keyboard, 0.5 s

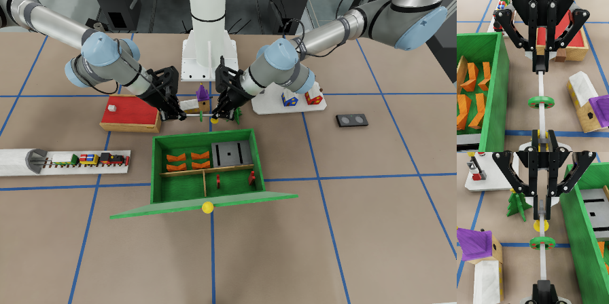R -139 606 417, 47 88 3, 5 0 -100, 17. L -16 600 424, -56 83 -3, -5 0 100, 16. Camera 707, 4 91 42, 100 -5 0

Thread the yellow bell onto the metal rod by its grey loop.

R> x16 L> a7 x16
